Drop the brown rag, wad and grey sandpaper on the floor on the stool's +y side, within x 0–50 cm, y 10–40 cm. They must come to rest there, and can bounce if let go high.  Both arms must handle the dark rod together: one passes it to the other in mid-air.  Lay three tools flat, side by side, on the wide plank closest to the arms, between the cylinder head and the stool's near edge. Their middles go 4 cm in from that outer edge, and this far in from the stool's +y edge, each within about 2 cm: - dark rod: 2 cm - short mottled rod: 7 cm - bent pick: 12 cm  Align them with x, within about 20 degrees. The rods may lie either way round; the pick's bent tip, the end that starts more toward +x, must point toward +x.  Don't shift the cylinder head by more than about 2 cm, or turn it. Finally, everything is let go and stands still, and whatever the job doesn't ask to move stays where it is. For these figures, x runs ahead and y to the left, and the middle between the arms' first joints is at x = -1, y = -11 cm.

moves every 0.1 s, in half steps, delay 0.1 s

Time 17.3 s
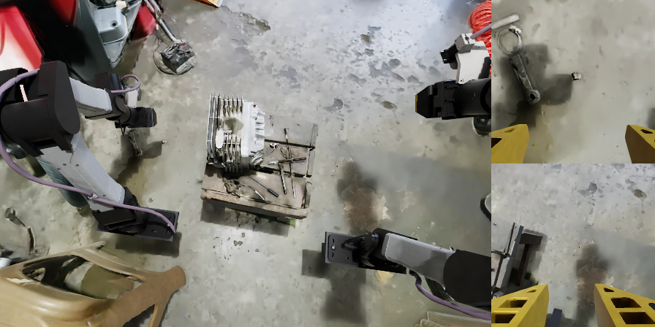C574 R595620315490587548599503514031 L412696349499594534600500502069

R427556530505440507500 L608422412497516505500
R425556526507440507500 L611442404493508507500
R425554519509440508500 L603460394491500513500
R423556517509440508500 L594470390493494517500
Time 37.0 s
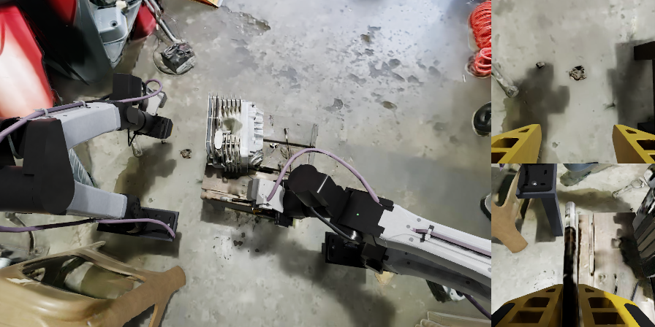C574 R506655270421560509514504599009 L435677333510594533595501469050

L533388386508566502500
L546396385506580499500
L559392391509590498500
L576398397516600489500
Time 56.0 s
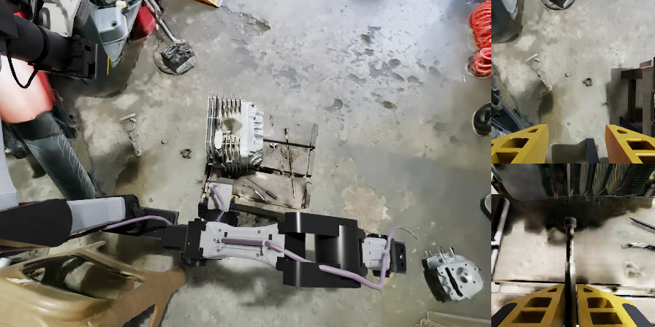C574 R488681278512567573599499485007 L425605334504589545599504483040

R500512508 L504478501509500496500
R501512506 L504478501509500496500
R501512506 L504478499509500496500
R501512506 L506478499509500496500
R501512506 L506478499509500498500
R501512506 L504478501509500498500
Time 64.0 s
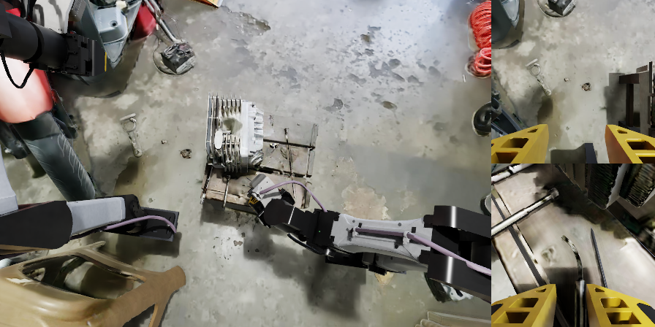C574 R509680279443564552570504571020 L425602334505587549599503483040

R504518501497504493500
R506520499497504493500
R500500500500500500500
R500500500
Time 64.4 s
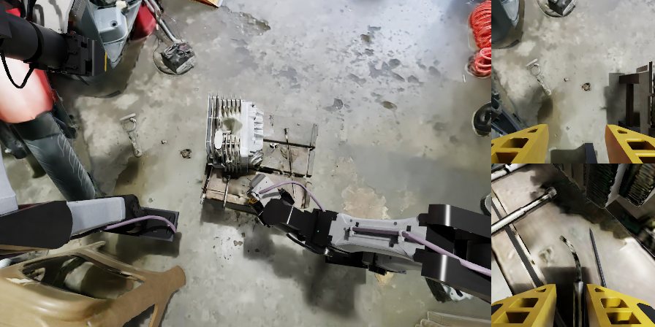C574 R509680279444564552570504571020 L425602334505587549599503483040

hold
hold
R504502501498502500500
R506502501496504499500
R508508502496504497500
R510514500495504495500
R511516498495504495500
R511520498495502493500
R513526496494502491500
R515528497494502491500
R500500500500500500500
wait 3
R500500500500500500492
R498500500502502500492
R500506498502502498495
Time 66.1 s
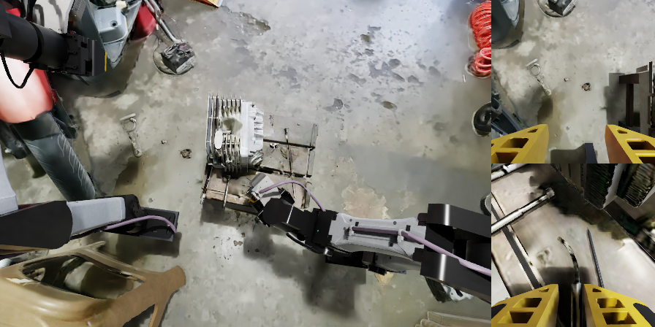C574 R509680279444564553571504570015 L425602334505587549599503483040

R503512496501502496500
R504514499
R507518497499502494500
R509524496498502491500
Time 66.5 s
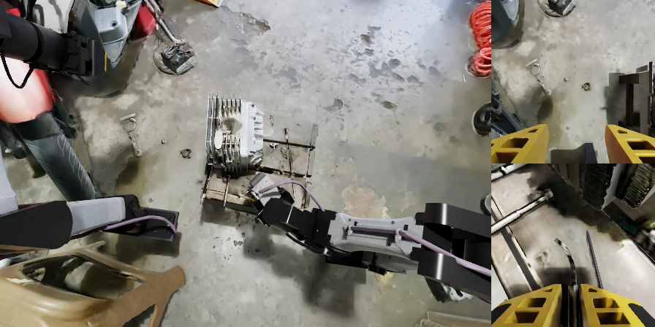C574 R509680280444564554571503570012 L425602334505587549599503483040

R509524494498500491500
R500500500500500500500
hold
hold
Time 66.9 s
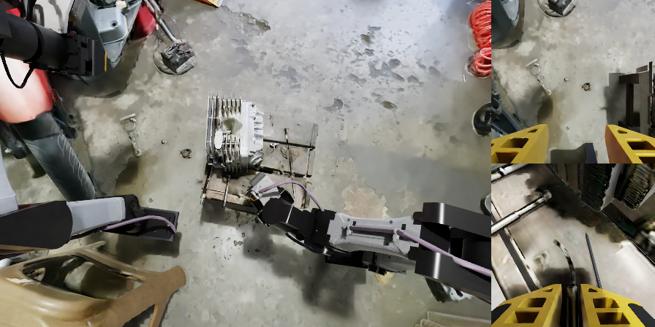C574 R509680280445563554572503570012 L425602334505587549599503483040

hold
R499502496500498500488
R499502496500500500488
R500502498500500500494
R500502498500500500494
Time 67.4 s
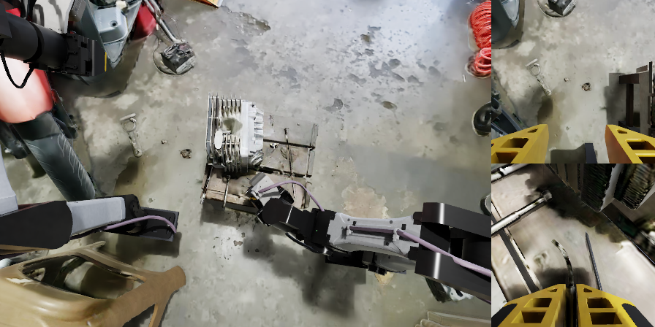C574 R509680280445563554572503570006 L425602334505587549599503483040

R500502500500500500494
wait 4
R494478499501500506494
R490454500504500513494
R495438495501502506494
R500432490496506499494
R473436492488524500494
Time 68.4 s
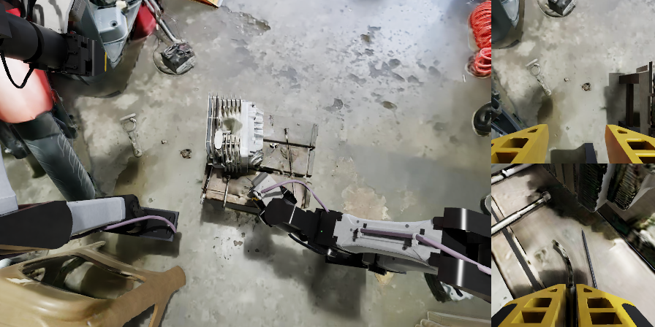C574 R512678279447566553571502570006 L425602334505587549599503483040

R441432500484544507494
R432442505487564512494
R440458506490576510494
R453468511500584512494
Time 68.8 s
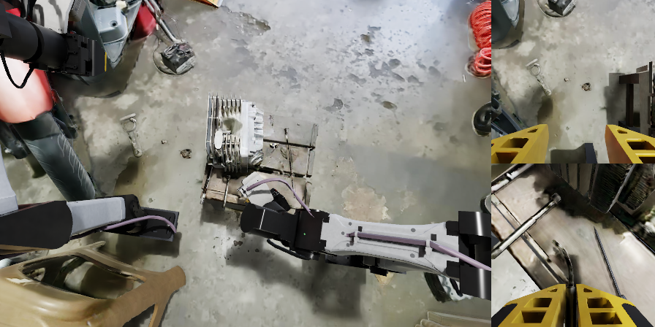C574 R506673275463576553582501557006 L425602334505587549599503483040

R458468518509586514494
R466476526521586517494
R471482533529586518494
R474490536537578520494
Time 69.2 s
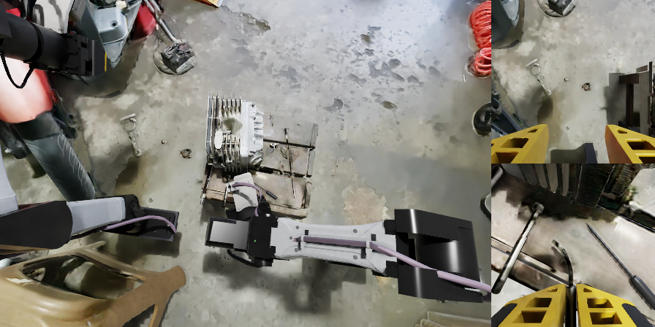C574 R502673275491577563597494521006 L425602334505587549599503483040

R474496536542570523494
R477514534538550524494
R478532530530532524494
R487530522522518513494
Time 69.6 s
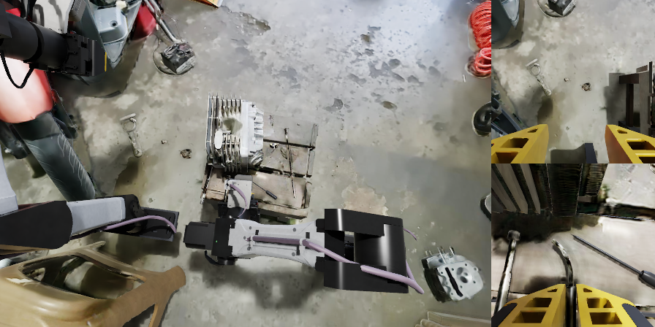C574 R500679279512567573599497487006 L425602334505587549599503483040

R497524516516510501494
R498518510509504498494
R497516504
R498516502
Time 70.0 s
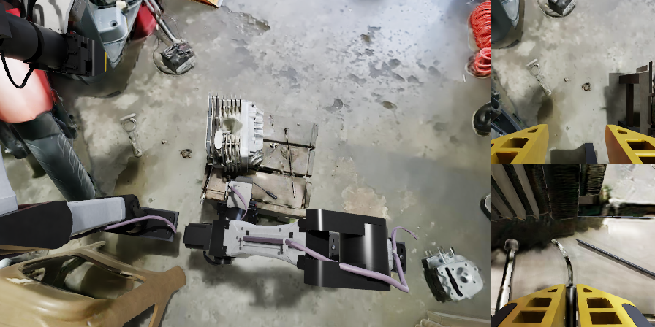C574 R500680281513562577599499485006 L425602334505587549599503483040

R498516502
R498516502
R498516502
R498516502
R498516502
R498516502500502498540
R498516502500502498540
R492486500502502509539
R500500500500500500516
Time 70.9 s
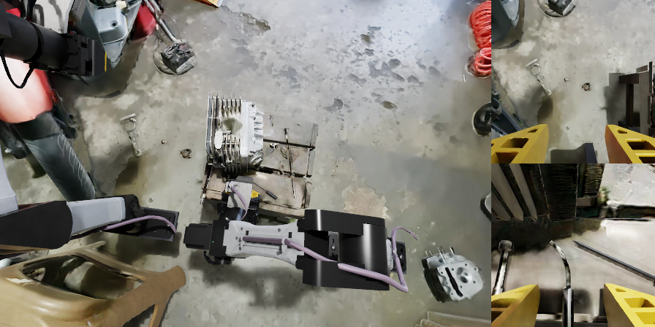C574 R500680281513561578599498485048 L425602334505587549599503483040

R500500500500500500507
hold
hold
R497476495501500506500
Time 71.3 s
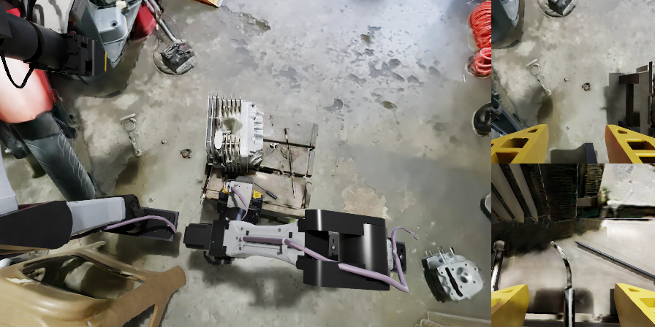C574 R500680281513561578599499484059 L425602334505587549599503483040

R496452491500498512500
R532428472493500507500
R573408453488500500500
R609414463478504506500
R630432481473512513500
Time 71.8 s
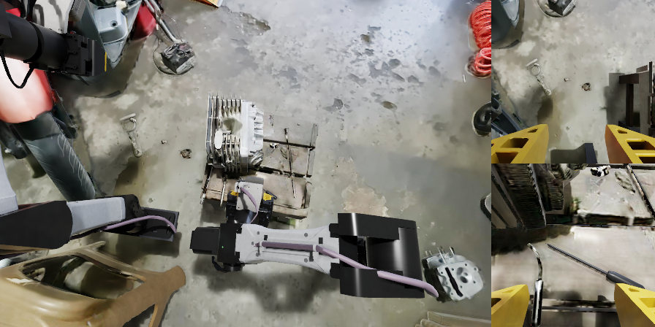C574 R511669275514567573599496485059 L425602334505587549599503483040

R636458505461532521500
R632480525454550523500
R596498538450566527500
R565506542449572531500
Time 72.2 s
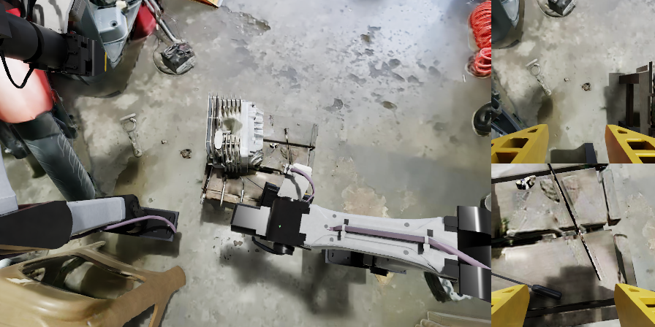C574 R530663278519580557593503464059 L425602334505587549599503483040

R530506553454576536500
R505496564459580543500
R494498578466582546500
R491500586472586549500
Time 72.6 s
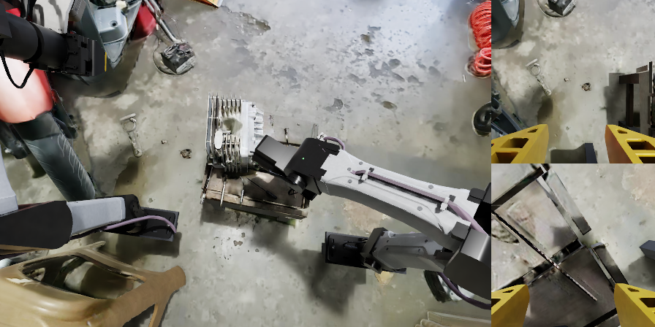C574 R538664289523594526567504426059 L425602334505587549599503483040

R469506594485580552500
R445512601497574555500
R434526583501558545500
R438536563499548535500
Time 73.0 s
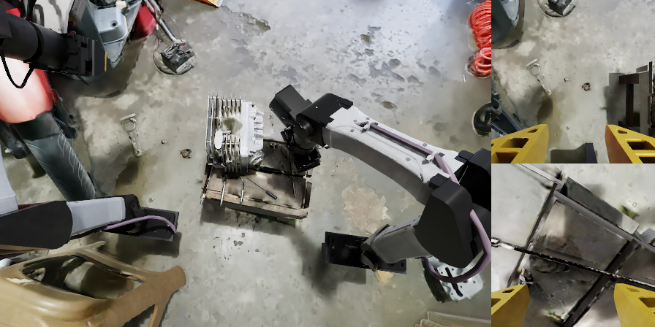C574 R532667307503599513526512404059 L425602334505587549599503483040

R461538531494530517500
R483534515493520507500
R494514511496512501500
R495502513500508502500
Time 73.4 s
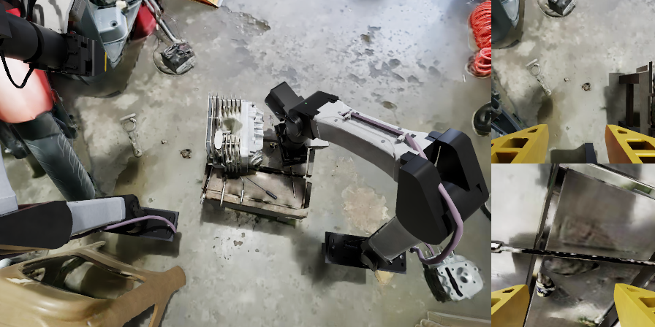C574 R528674309499600509515509402059 L425602334505587549599503483040

R495496515502506502500
R495494515
R495494515
R495494515
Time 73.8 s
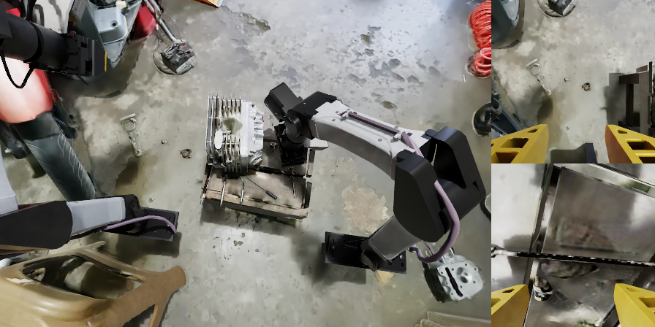C574 R528675309499600508514508401059 L425602334505587549599503483040

R497494516
R497494514
R498494510
R498496508
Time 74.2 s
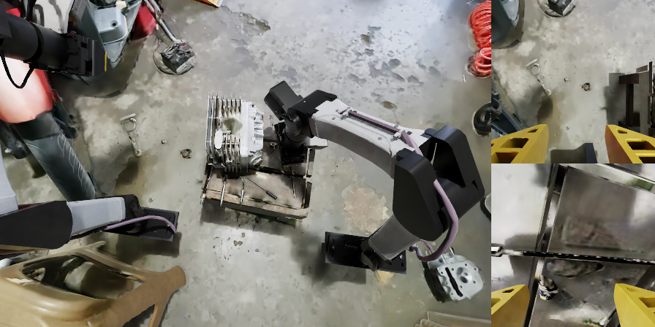C574 R527674310499600508513509401059 L425602334505587549599503483040

R499496506
R499496506
R499496506
R499496506
R499496506
R499496506
R499498504
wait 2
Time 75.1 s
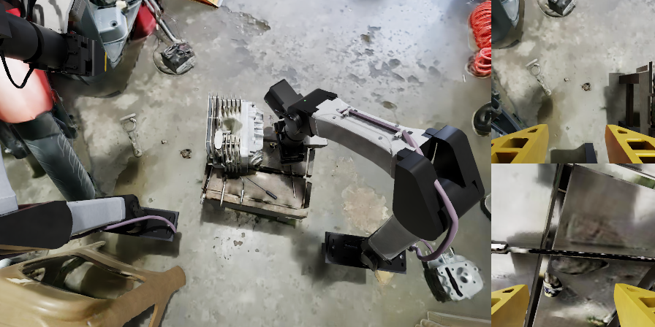C574 R527674311498600509512509401059 L425602334505587549599503483040

hold
R504512501498502498500
R508522500497502495500
R511528498495502495500
R509526496493502494500
R509526494493500494500
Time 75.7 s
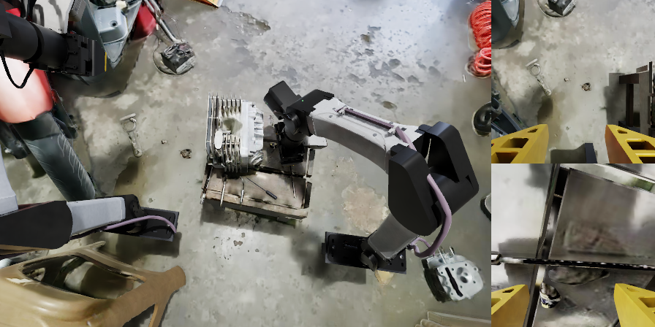C574 R528677311500600507511507401059 L425602334505587549599503483040

R508526491493500494500
R508524491493500494500
R508524491493500494500
R508526489493500493500
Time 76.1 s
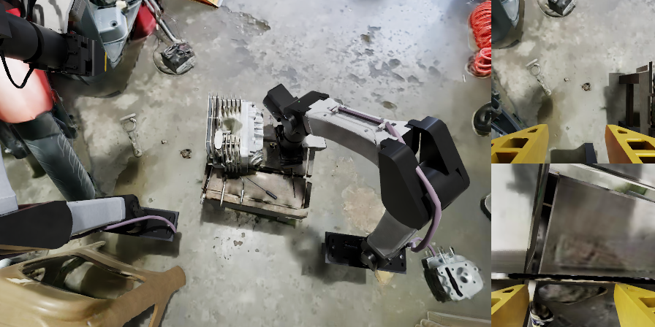C574 R529680310503600503511503401059 L425602334505587549599503483040

R510532490491500492500
R508532489493500493500
R511530488493500493500
R511530488493500493500
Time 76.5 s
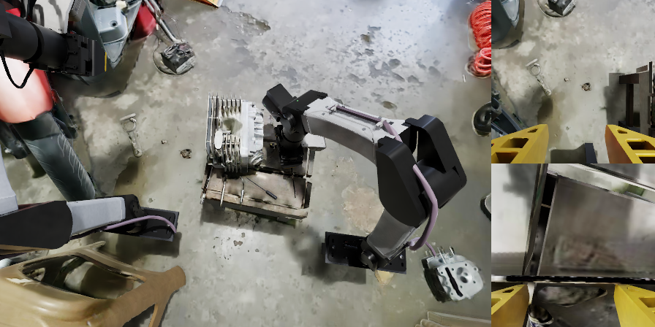C574 R529680310503600502511502401059 L425602334505587549599503483040

R511530488495500493500
R511530488495500493500
R511530488495500493500
R511530488495500493500
R511530488495500493500
R511530488493500493495
R511530488495500493495
R510530490495500493495
R510530490495500493495
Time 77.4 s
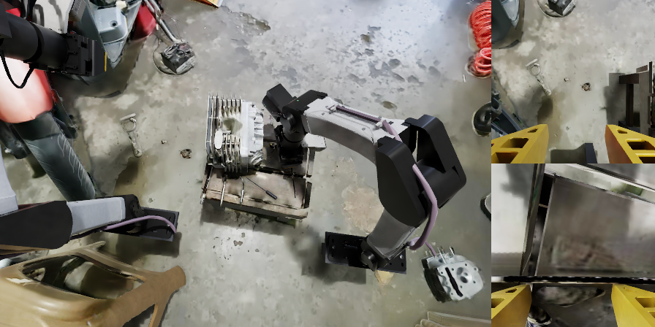C574 R529680310503600501511501401055 L425602334505587549599503483040

R510530490495498493495
R511530488495498493495
R511530488495498493495
R513530486493498493495
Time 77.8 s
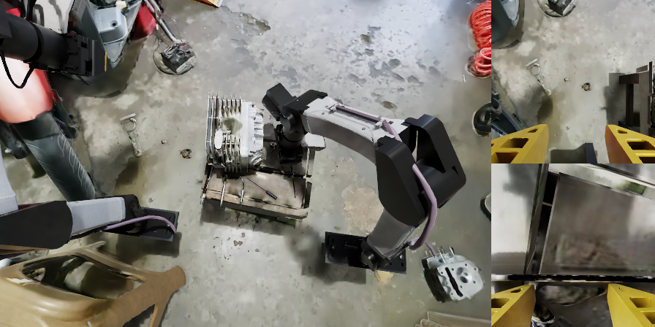C574 R528680310503600502511502401049 L425602334505587549599503483040

R513530484493498493495
R513530484493498493495
R513532484493498493495
R513530484493498493509
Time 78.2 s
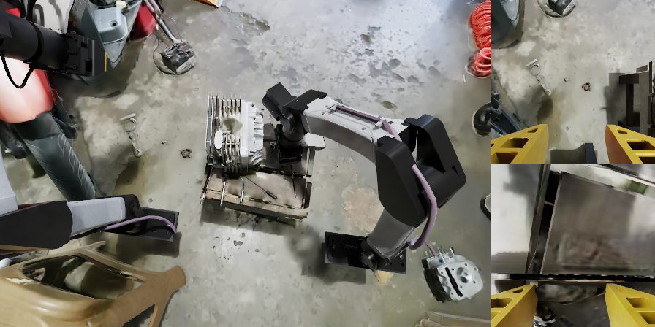C574 R528680311503600502510502401047 L425602334505587549599503483040

R513530484493498493500
R513530484493498493500
R513532484493498493500
R513530484493498493500
R513530484493498493500
R513530484493498493500
R513530484493498493500
R513532484493498493500
R508506491501498496500
R504482499508498502500
R520448482509492504500
R535412466511486504500
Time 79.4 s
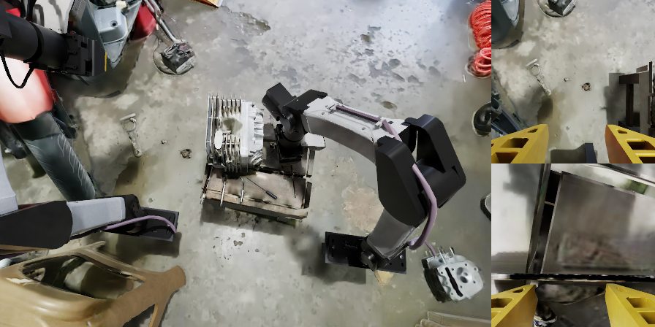C574 R528680311502600503511503401047 L425602334505587549599503483040

R542402425507464493500
R542418392504446482500
R525448375506428469500
R507464375514418462500
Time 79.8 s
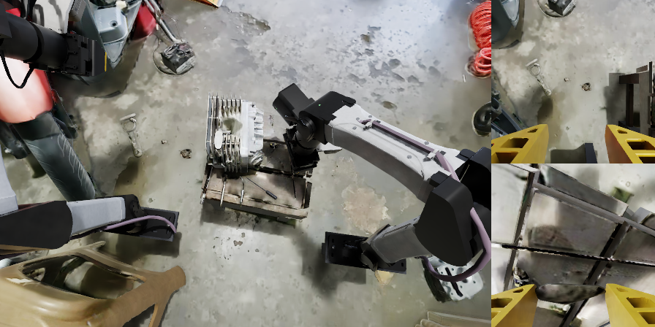C574 R533665299504600505526504403047 L425602334505587549599503483040

R499468392522412460500
R501470406530414461500
R487476424534412474500
R473480433534410484500
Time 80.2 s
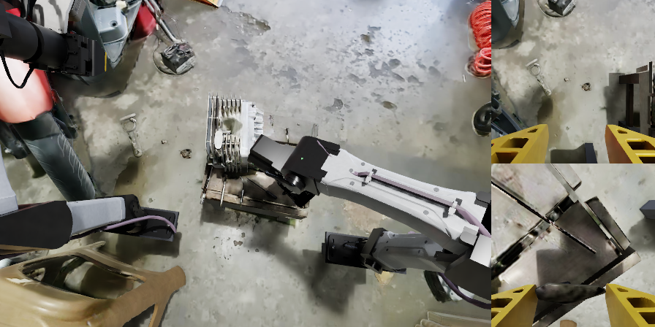C574 R529660276515597521572504430047 L425602334505587549599503483040

R440490445526412503500
R409498453518414520500
R390500459511416529500
R386500459504414531500
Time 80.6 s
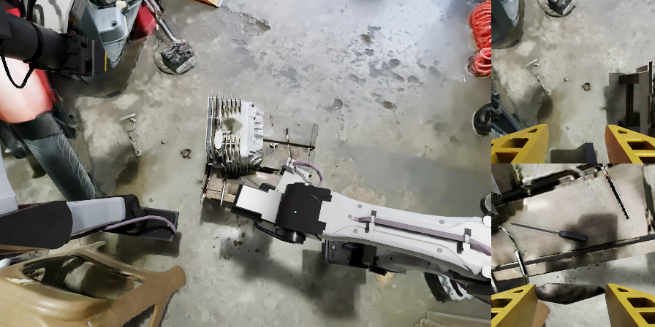C574 R513659268490593534592522468047 L425602334505587549599503483040

R380498455503408525500
R380504449505402515500
R379518451510396500500
R372516458517394495500
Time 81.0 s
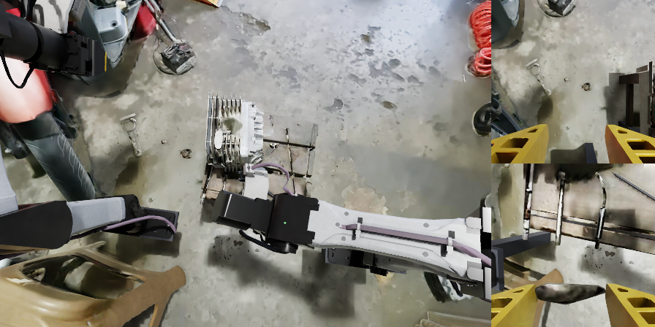C574 R492660264463590525593536508047 L425602334505587549599503483040

R367524481520400492500
R364536499521408488500
R372550527518426489500
R384560548516440489500
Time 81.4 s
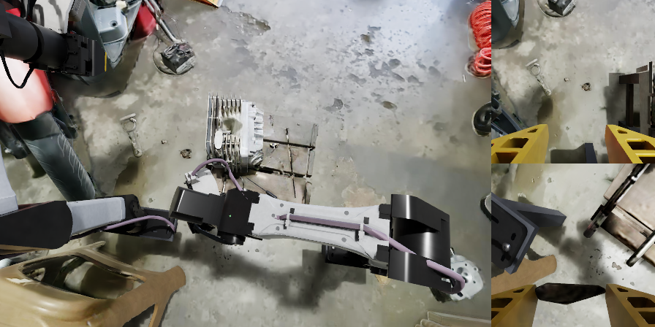C574 R472665264459590515584530546047 L425602334505587549599503483040

R406568571512458490500
R420576584510470490500
R432588584508476489500
R437596579508478491500
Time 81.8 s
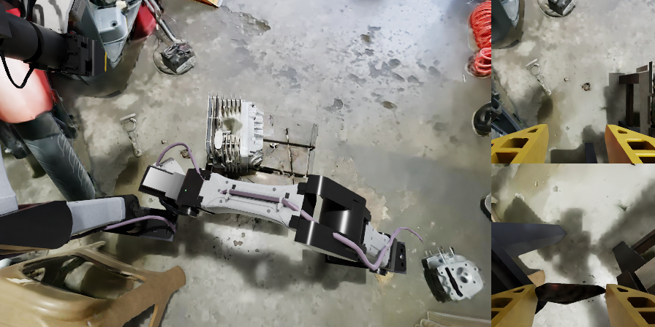C574 R456679278462591513576523561047 L425602334505587549599503483040

R444610566509476494500
R448616557509474496500
R447620532512470500500
R442618513515466507500
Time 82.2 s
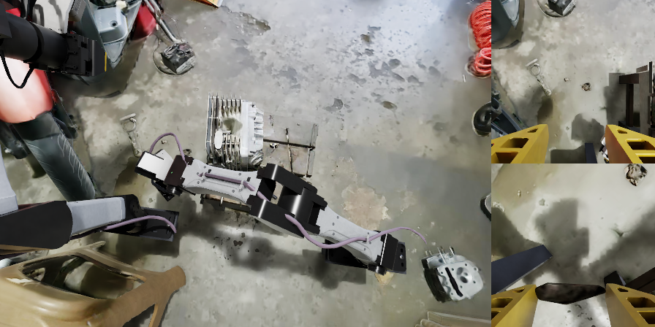C574 R446698290464592514571518568047 L425602334505587549599503483040

R449600492515466507500
R457586479513468505500
R466560477511472504500
R469542473509476504500
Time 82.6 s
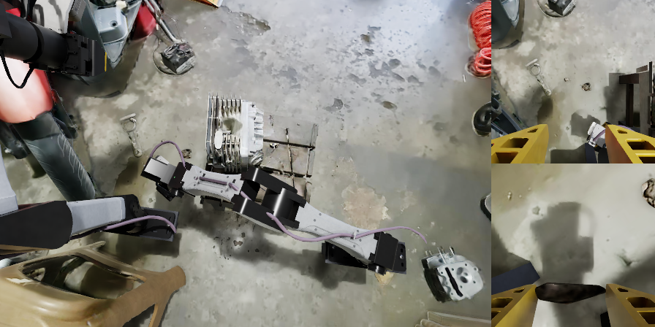C574 R440717293459590515562515577047 L425602334505587549599503483040

R475518474505482503500
R480504478504486503500
R485498483504490503500
R487498483504490503500
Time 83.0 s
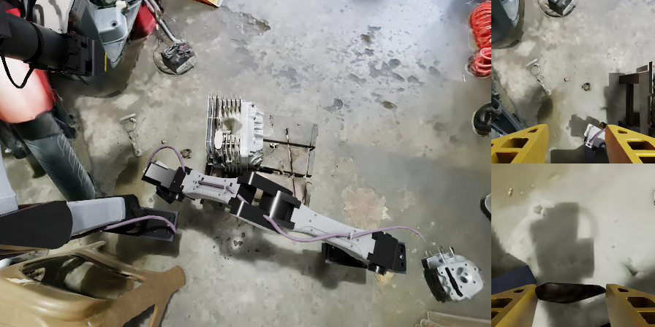C574 R438720292457589515558514581047 L425602334505587549599503483040

R489500482502492502500
R491502482502492500500
R492502480502492500500
R492502480502492500500
R492502480502492500500
R492502480502492500500
R492502480500492500500
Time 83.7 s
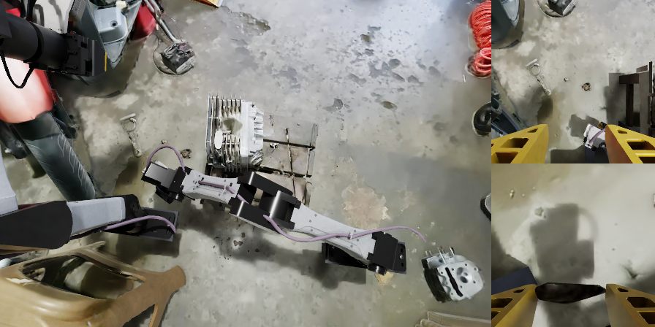C574 R438720292456589515557514581047 L425602334505587549599503483040

R495502483500494500500
R498502489
R499502496
R501504496
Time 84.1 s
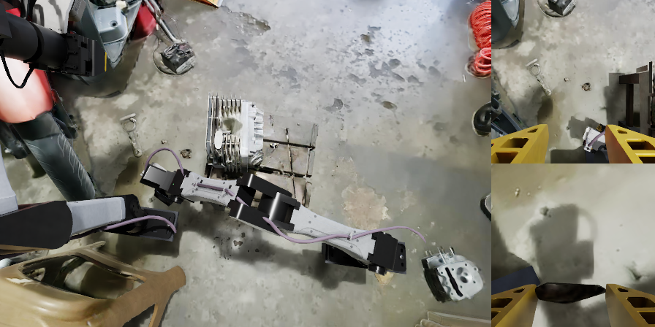C574 R437720291456588515555514582047 L425602334505587549599503483040

R501502496
R501502496
R501504496
R501504496
R501504496
R501502496
R501504496
R501504496
R501504496
R501504496
R501502496500498500514
R501502496500498500513
R509480504498506498507
R520458512495512495500
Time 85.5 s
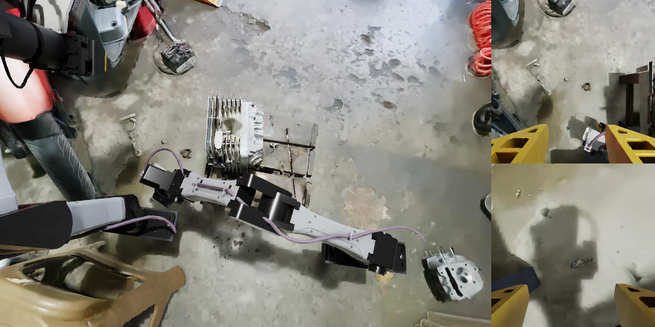C574 R436720291455588515555514583059 L425602334505587549599503483040

R538418524493524493500
R543372537493536494500
R538326542498540502500
R533302548500544508500
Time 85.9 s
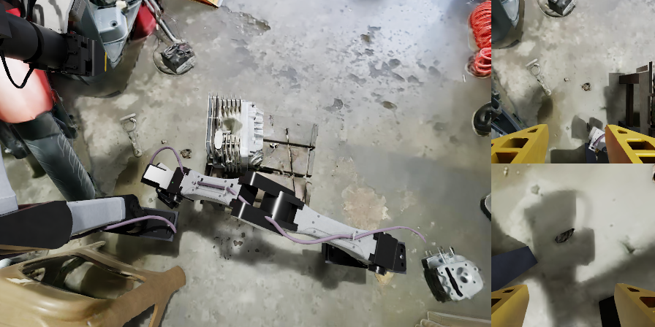C574 R444715289465593512562513578059 L425602334505587549599503483040

R541308529502540511500
R547326508500536510500
R555342482498530512500
R553350468499526514500
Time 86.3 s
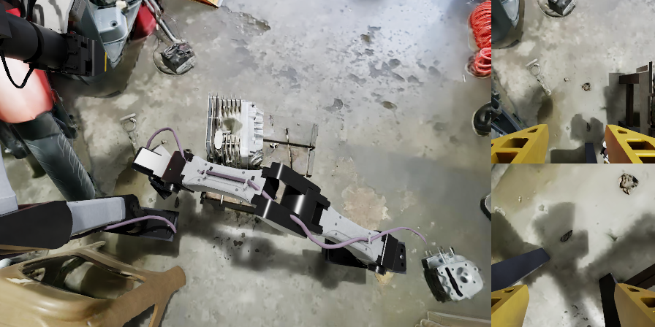C574 R449688291464592517573517567060 L425602334505587549599503483040

R558356457498522518500
R556358444498518520500
R552378445498516520500
R549396451498514518500
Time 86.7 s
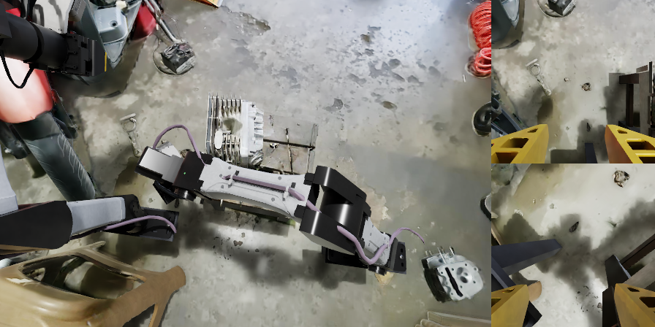C574 R457668283459589518576523560060 L425602334505587549599503483040

R544426466497512514500
R538446475498512510500
R525462487498510508500
R518472493499508506500
